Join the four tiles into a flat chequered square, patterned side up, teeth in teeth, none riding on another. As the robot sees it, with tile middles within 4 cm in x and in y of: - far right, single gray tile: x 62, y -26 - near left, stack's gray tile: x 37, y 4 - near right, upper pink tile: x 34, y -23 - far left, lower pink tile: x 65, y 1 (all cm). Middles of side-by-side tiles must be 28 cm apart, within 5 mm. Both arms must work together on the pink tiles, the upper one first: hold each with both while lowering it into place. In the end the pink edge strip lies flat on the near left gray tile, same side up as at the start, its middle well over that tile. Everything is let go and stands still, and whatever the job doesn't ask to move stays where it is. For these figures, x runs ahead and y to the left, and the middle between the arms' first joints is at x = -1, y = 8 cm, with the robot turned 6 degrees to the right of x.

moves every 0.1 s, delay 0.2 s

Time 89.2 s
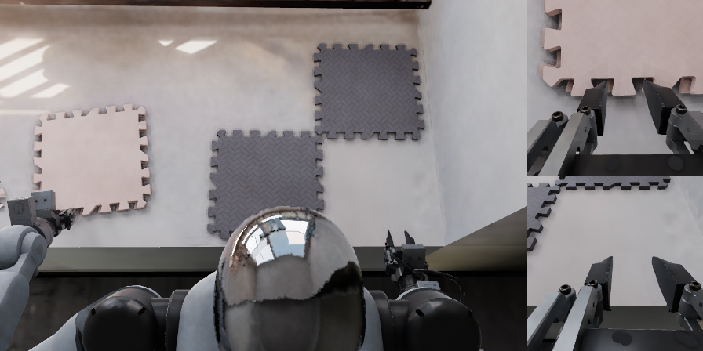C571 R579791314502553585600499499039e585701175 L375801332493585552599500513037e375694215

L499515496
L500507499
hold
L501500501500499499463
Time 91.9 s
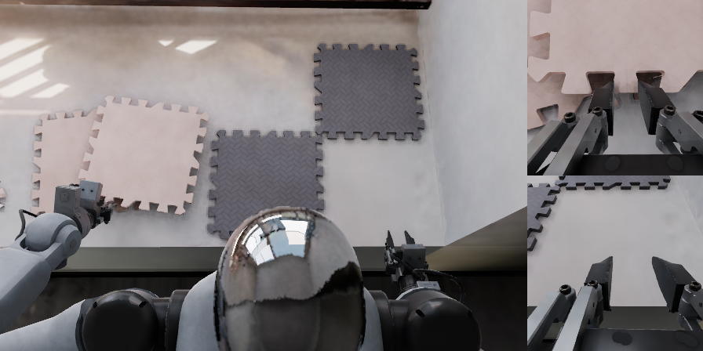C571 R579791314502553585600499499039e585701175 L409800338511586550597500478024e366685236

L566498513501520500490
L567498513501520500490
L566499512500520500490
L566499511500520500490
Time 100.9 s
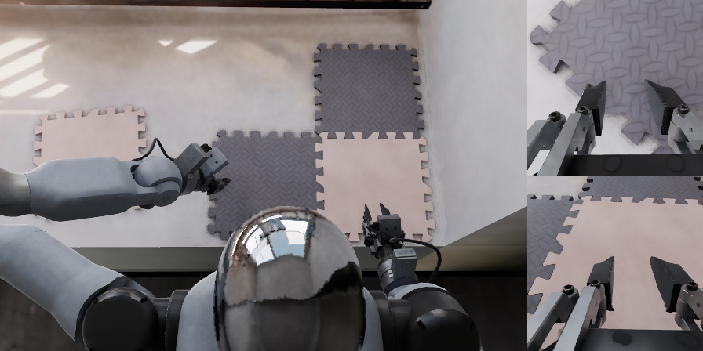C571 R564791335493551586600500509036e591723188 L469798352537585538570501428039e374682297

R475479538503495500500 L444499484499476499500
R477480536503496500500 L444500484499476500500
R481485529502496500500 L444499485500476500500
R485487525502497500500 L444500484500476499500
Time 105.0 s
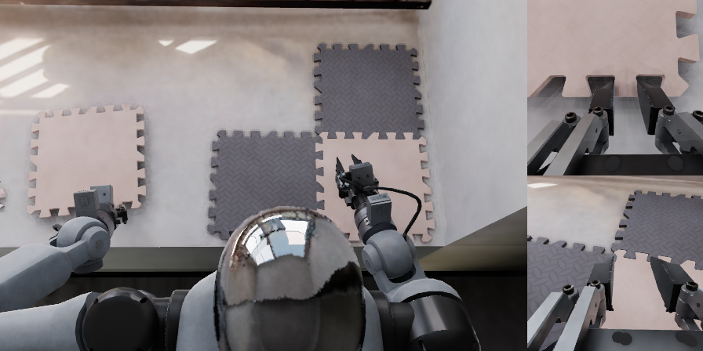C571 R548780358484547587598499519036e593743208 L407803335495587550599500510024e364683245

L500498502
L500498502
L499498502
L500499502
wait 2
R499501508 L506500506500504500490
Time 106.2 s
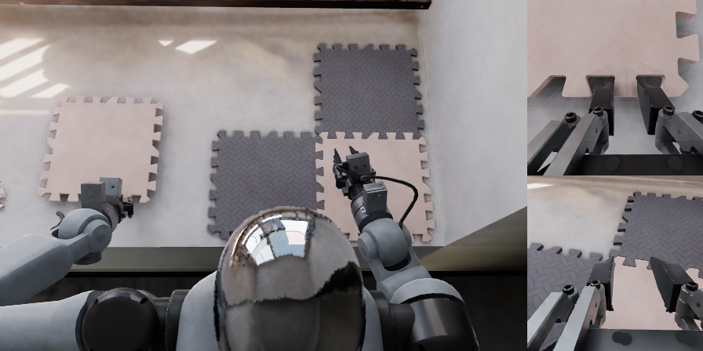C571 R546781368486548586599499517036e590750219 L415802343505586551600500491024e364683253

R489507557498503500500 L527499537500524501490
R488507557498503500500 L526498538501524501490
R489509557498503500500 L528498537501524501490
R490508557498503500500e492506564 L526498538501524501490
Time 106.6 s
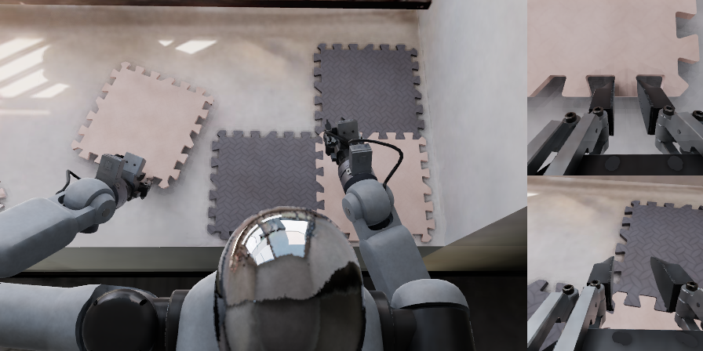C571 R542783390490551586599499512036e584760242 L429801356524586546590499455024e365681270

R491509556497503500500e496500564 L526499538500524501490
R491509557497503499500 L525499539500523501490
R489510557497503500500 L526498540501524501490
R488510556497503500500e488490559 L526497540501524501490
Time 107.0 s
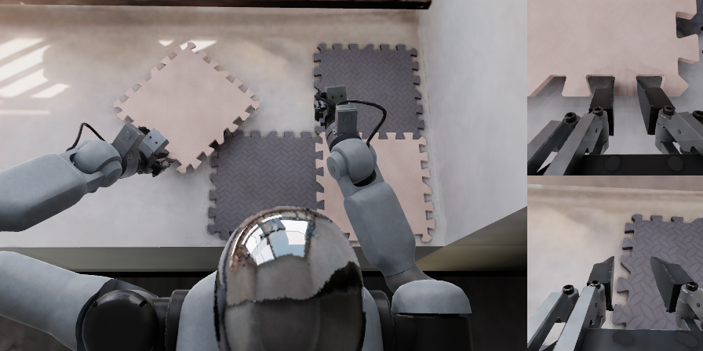C571 R539785413494553585600500508036e579762266 L443800370538586534568499426024e371679290

R491510556497504499500e492484560 L525498540501523501490
R491509556498503498500 L525498541502523500490
R489510554497503499500 L525499539501523501490
R490511551497503500500 L524500539501523501490
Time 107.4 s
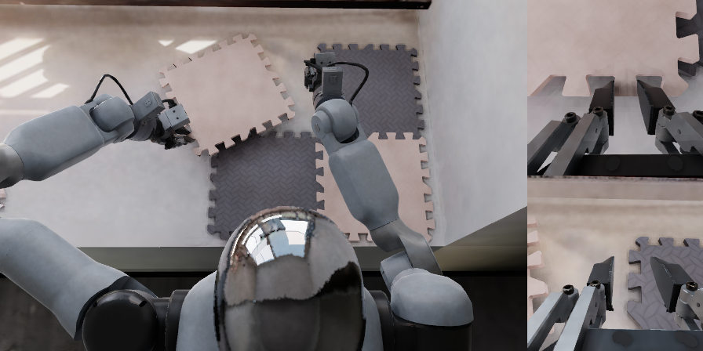C571 R534787436498555584600499503036e572757289 L456798383549585519537500407024e383678310

R492509544498503500500e490473547 L522499537501520501490
R495510536497502500500e495472542 L516501533501517501490
R499508526498501498500 L511501525501512501490
R498506519 L506501520501508501490
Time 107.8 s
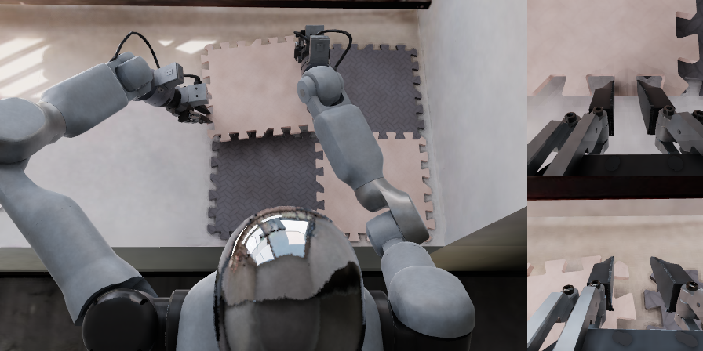C571 R530790454501557582600500499036e565749306 L467798395552585503506500400024e398680326

R495505508 L501501511500503501490
R498503503e503493507 L499501505
R499502500e505496504 L498501501
hold
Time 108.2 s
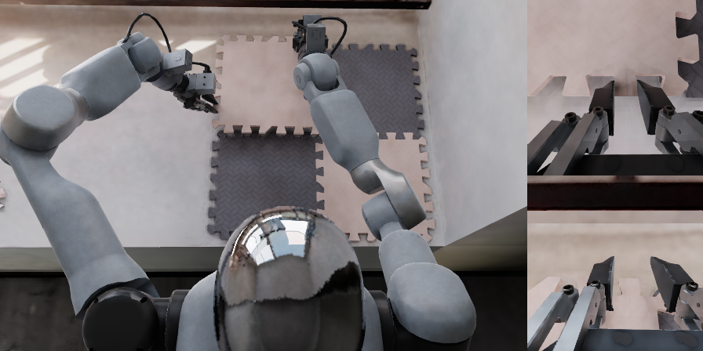C571 R529791458501558581600500498036e564744313 L469798400551586500499501400024e405682331

hold
hold
hold
hold
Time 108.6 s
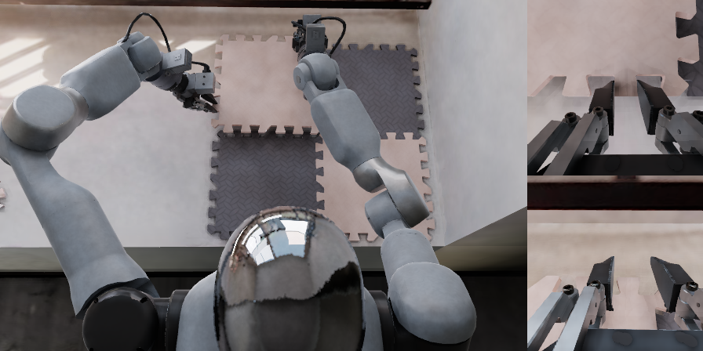C571 R530791459502558582600499499036e565743313 L468798401551586500499501400024e405682331

hold
R498508498498501501500
R498516497497501502500
R498519497
R500519499e507495505
R499516499e509493506
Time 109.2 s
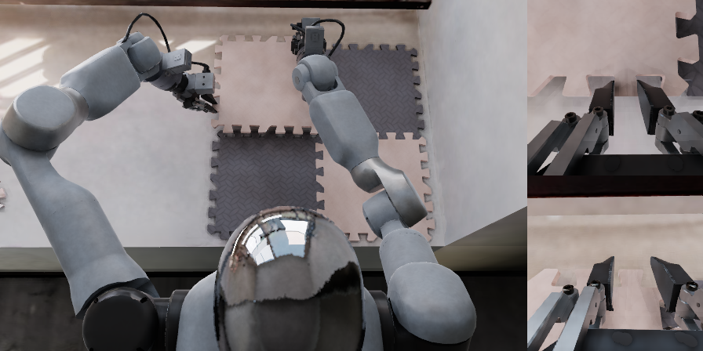C571 R529796458501560580600501498036e564743314 L468798400551586500499501400024e405682331

R503511500
R502504501
hold
R499499501500500500463
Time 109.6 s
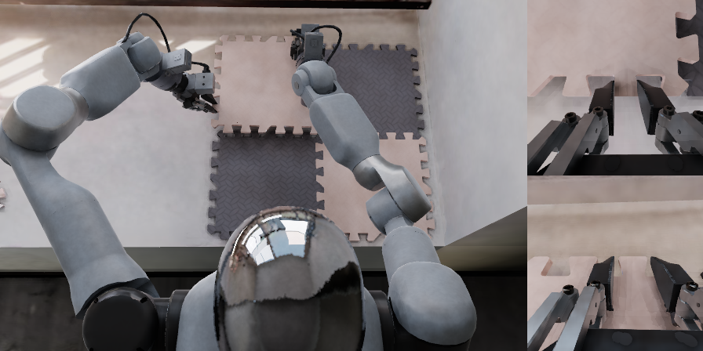C571 R529801457501560580600501497036e566742315 L468798400551586500499500400024e405682331

R499499501500499500463
R499499501500499500473
R499499500500500500476
R500499500500500500476
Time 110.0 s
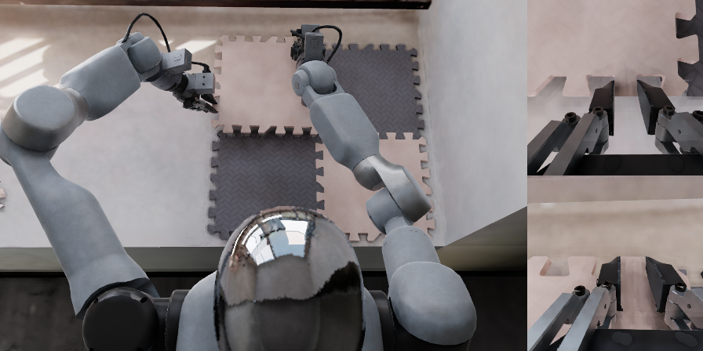C571 R529801457501560580600501498025e566741315 L468798400551586500499500400024e405682331

R500499500500500500476
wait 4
R500502501 L500505500501500499490
R500504501501500499490 L500509501
R499505501 L499511500500500498490
R498505500500500498490e503494505 L499509500
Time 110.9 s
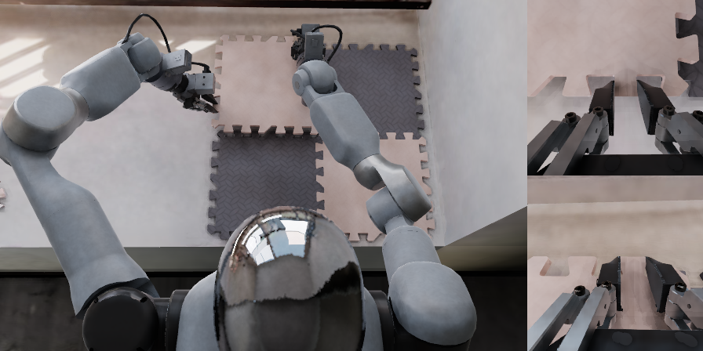C571 R529801458501560580600501498025e566741315 L469799401552585501499502400024e405683331

R499503500e505493506 L499505500
R501502501 L501504500
R501505501 L502505500
R501508500 L502506499
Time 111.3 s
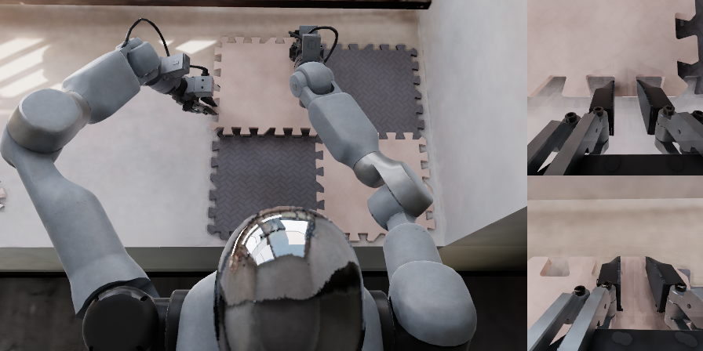C571 R528802458502560580600499498025e566740317 L468802401553585501499501400023e405685331

R501507500 L501505500
R501505500e504496504 L501504500e505497503
R501504500e505496503 L501502500e504496503
hold
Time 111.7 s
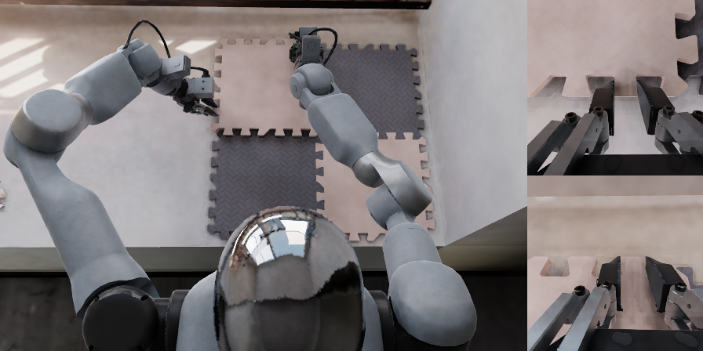C571 R529805458502560580600500498025e566739317 L468804401553585500499501400023e406686332

hold
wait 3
R502503500 L501500501
R502505499
R502507499 L501503500
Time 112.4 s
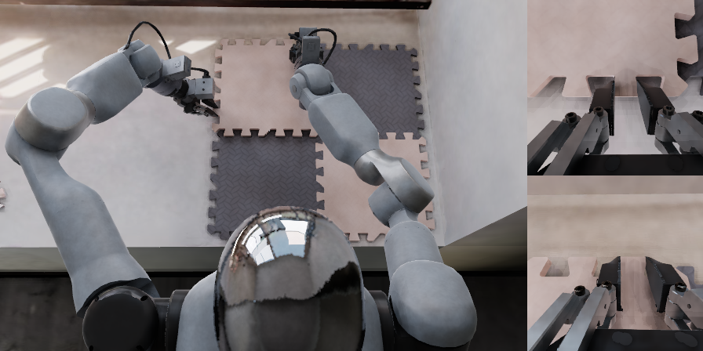C571 R529805458502560580600499498025e566738318 L468804401553585500499501400023e407686332

R501508499 L500506500
R501509499 L500508500
R501508499e501495504 L500507500
R501507499e502495505 L500506500e507500504
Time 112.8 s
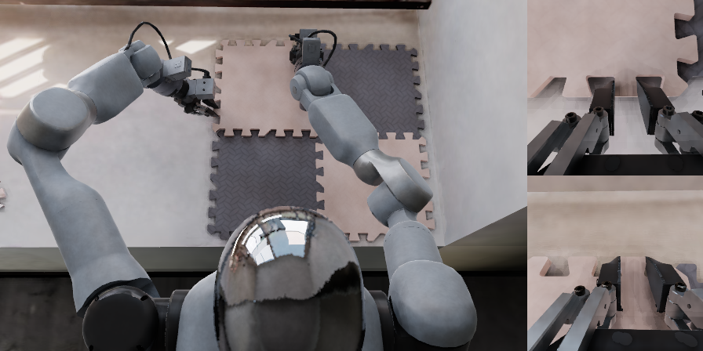C571 R529807458502560580600499498025e566738318 L468806401553585500499501400023e408686333

R501503500 L501504500e506499504
hold
hold
hold
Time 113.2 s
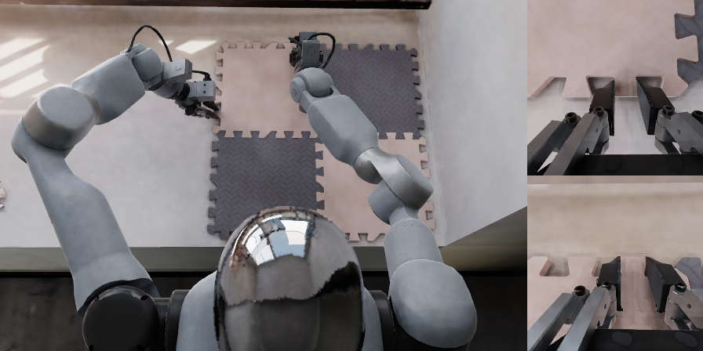C571 R529809458502560580600499498025e566737319 L469807401553585500499501400023e409687333

hold
R501500500499500500514 L499500501499500500515
R500499500499500500513 L499500501499500500515
R500491498500500500511 L499491501500499500513
R500484496 L501483498
R497475495 L484471497
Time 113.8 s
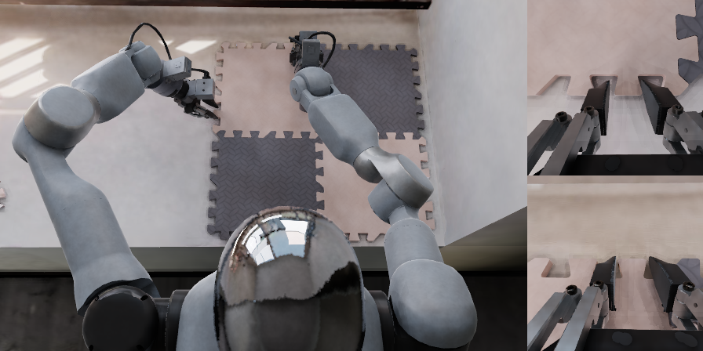C571 R529808458503560580600498498036e567737319 L468806401553585500499501400036e408685333

R494470493 L468467496
R492473494e515496500 L449477493500493500517
R492481495e512495502 L444487491500486499517
R495490498 L439498485500480499512
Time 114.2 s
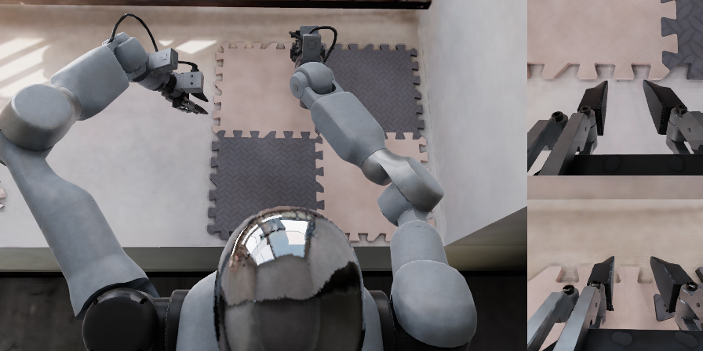C571 R528799455503561579600500497036e572737318 L457794401554584504504502400041e399679327

R496495499 L441500485501477499500
L443501483500476498500
L444502484500476498500
Re505494504 L443502486501476498500
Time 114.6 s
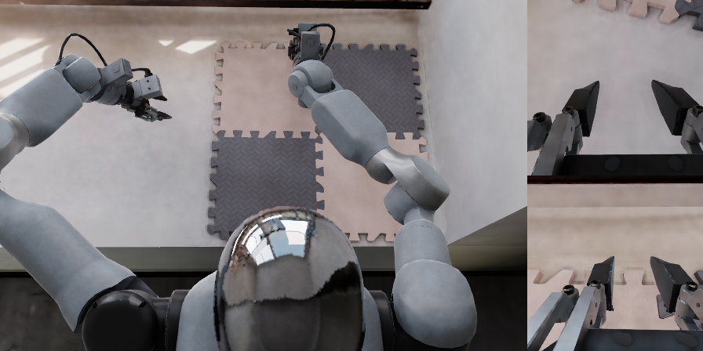C571 R527796455502560580600499498036e574736319 L431794397550584523536504407053e383675311

Re506493505 L443501486501477498500
R501498501 L442501486501477498500
L442501487501476498500
L441502487501476498500
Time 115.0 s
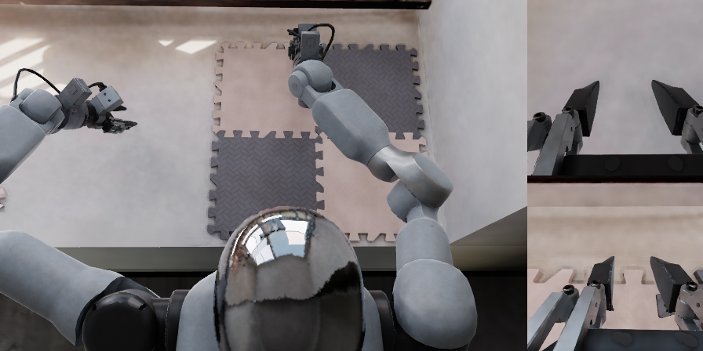C571 R528796455502560580600499498036e575735319 L406794392541582541565505425053e372676293

L441502487501476498500
L440501488501476498500
Re504493504 L441501488501476498500
Re505493505 L440500489502476498500
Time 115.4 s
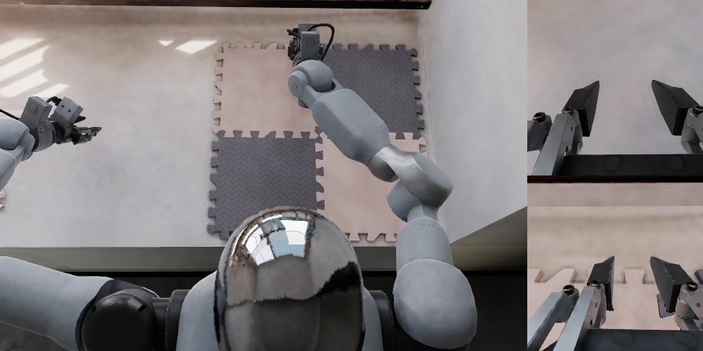C571 R527796454502560580600499498036e576734320 L381795387525580554588505452053e366678278

R502499501 L438500489502476499500
L437501488501475499500
L438502488501475498500
L437502488501476498500
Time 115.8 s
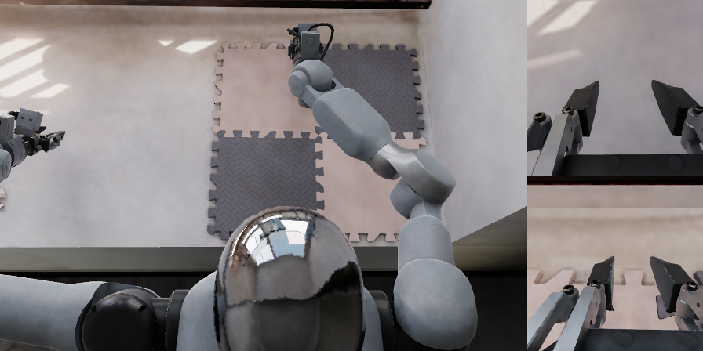C571 R527796455502560580600499498036e576733320 L357795383506578562599504486053e364680269

L435503487501476499500
L435502487502476500500
L435502487502476499500
Re503495503 L443501489501479499500
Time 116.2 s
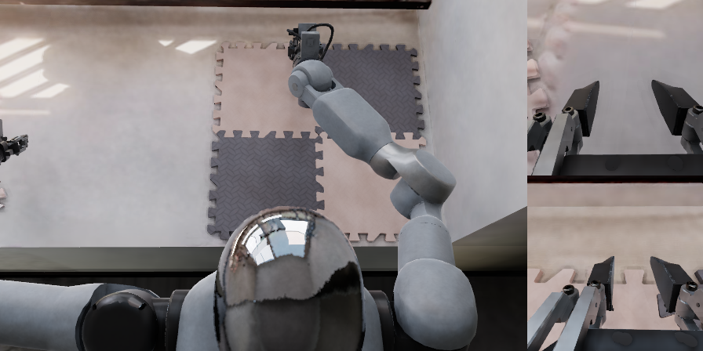C571 R527796455502560580600499498036e577733321 L332796379485577563598502521053e364681267

Re503494504 L449500492501482500500
L464500495501486500500
L472500495500490500500
L486500498500495500500
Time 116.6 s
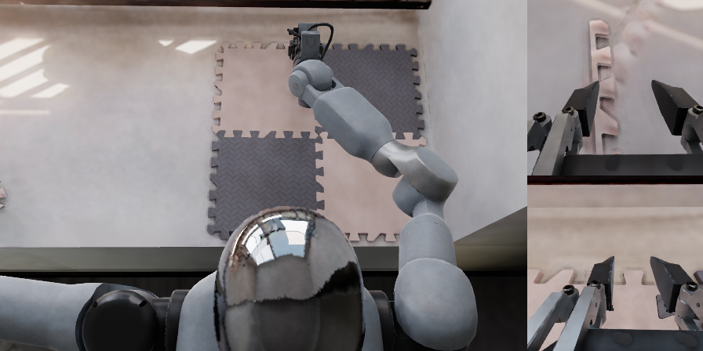C571 R528796455502560580600499498036e577732321 L312796375470576558589500546053e364681270

L494499500
hold
hold
hold
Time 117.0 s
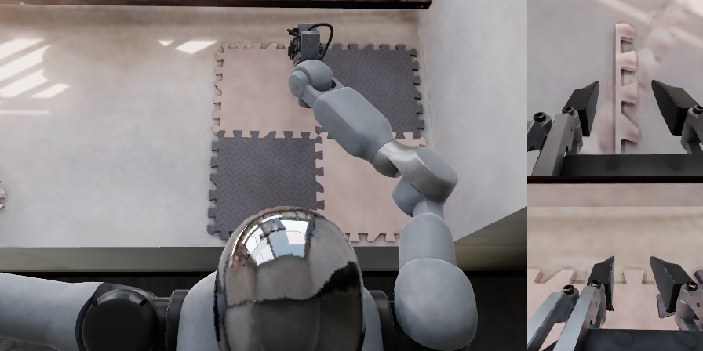C571 R527796455502560580600499498036e577731321 L308796374467576556586500550053e364682271

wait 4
L501507500
L501513500
L501521500500501500500
L499525499
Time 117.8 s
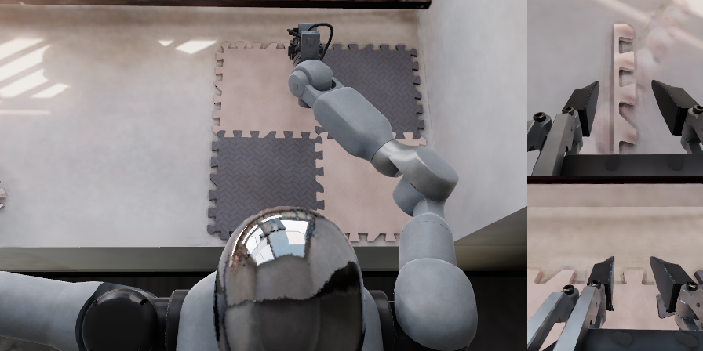C571 R527796455502560580600499498036e577731322 L309798375468576557586499550053e365682274

L498522497
L497516497
L497511498
L499509498
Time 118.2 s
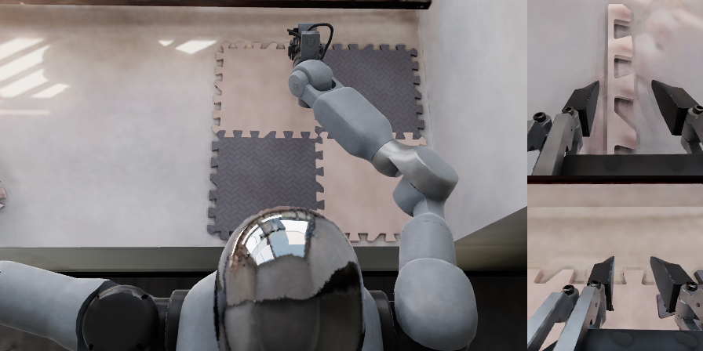C571 R527796455502560580600499498036e577731322 L309806375468576557587499550053e366685280

L499504498e503498509
L499501499e502496507
L499499500500501501460
L499499500500501500460
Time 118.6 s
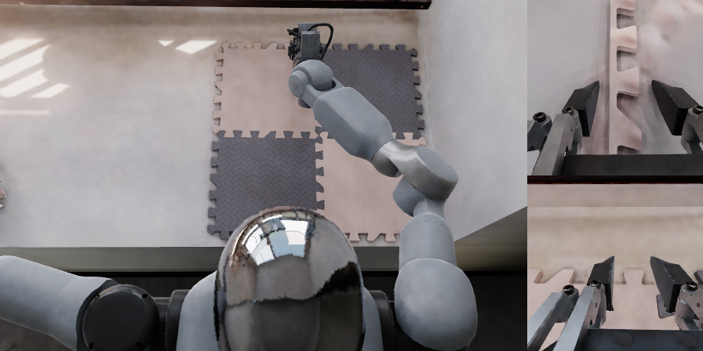C571 R527796455502560580600499498036e577731322 L309809375468576557587499550053e367685283

L499500499500500500460
L498500499499500501476
L500500499500500500477
L501500501500500500477
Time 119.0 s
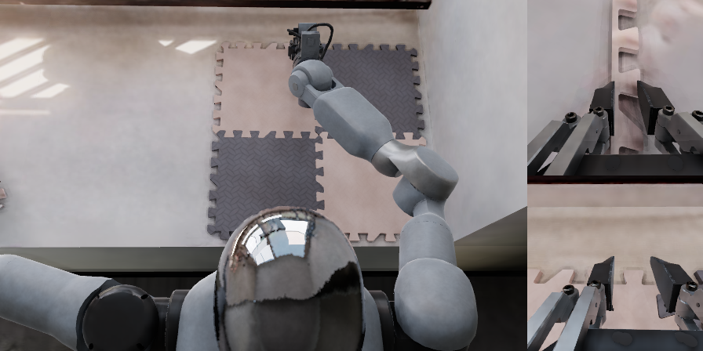C571 R527796455502560580600499498036e577731322 L309809374468576557587500550023e367685283

L501500500500500500477
L500495500
L501490500
L499482499
L500478499
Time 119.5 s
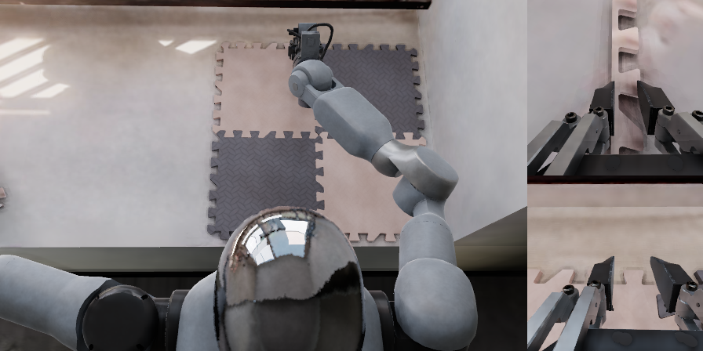C571 R527796455502560580600499498036e577731322 L309807375468576557587500549023e367684281

L501485501
L502496501
L501502498
L499501498
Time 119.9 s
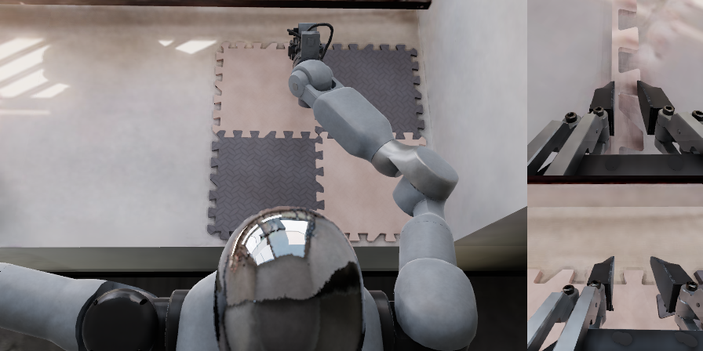C571 R527796455502560580600499498036e577731322 L309801375468575557587499549023e366681277

L499501498
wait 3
L512500498500503500490
L525500497500505500490
L546500497500508499490
L561499498501511499490
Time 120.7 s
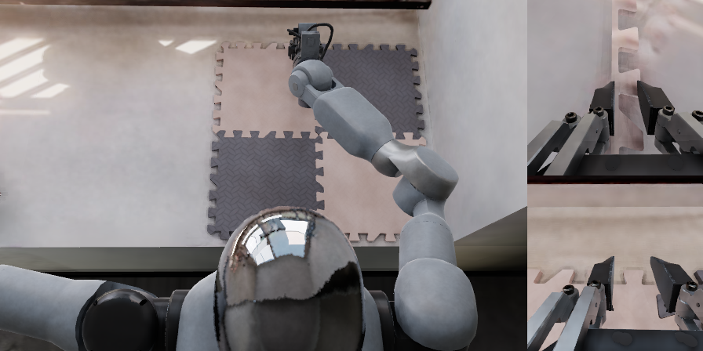C571 R527796455502560580600499498036e577731322 L312801373469576558588501547023e365681273

L572500497501512498490
L576500497501513498490
L578499498500514498490
L577498497500514499490
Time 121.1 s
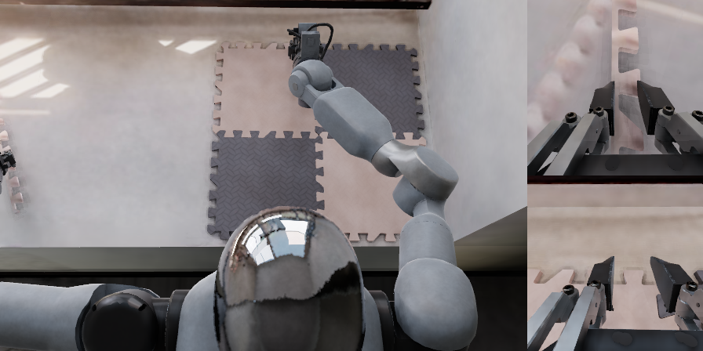C571 R527796455502560580600499498036e577731322 L337801371479576562595501532023e364681263

L576496498501513499490
L577497496501513498490
L576497496501514498490
L575497495501514499490
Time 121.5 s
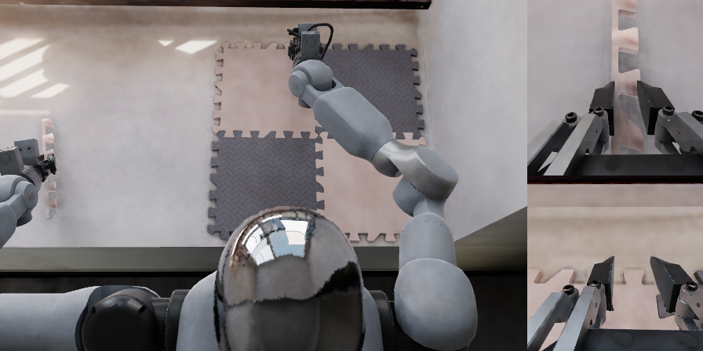C571 R527796455502560580600499498036e577731322 L365801369491576564599501514023e363682258

L574499493500513499490
L576500493500514499490
L575499494500514499490
L574499492500514499490
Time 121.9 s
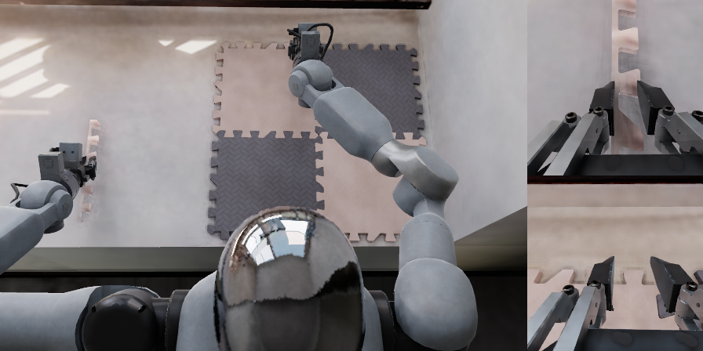C571 R527796455502560580600499498036e577731322 L394801367503575566600500495023e364682261

L574499492500514500490
L573500491499513500490
L574499491500514499490
L573499491500514499490
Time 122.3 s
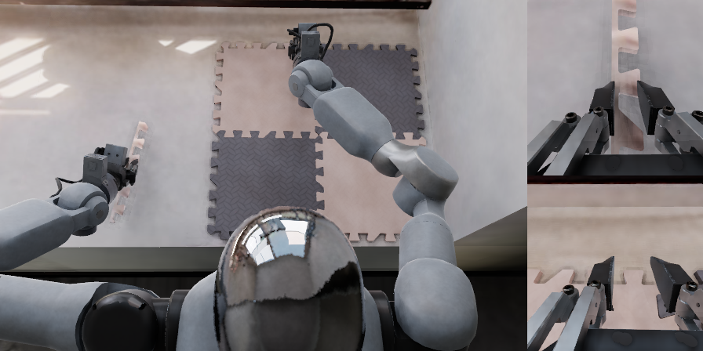C571 R527796455502560580600499498036e577731322 L422801365515576564597501476023e366680274

L572499492500513499490
L573498493500513499490
L572498491500514499490
L572498491500514499490
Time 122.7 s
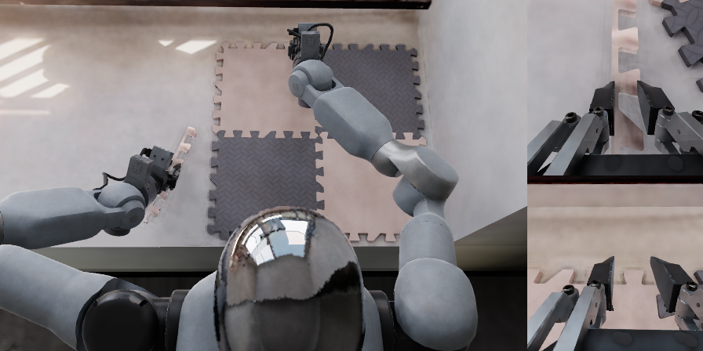C571 R527796455502560580600499498036e577731322 L450801362527576560591500459023e372680294

L571499492500513500490
L571499493500513500490
L571498492500513499490
L569499493500513500490
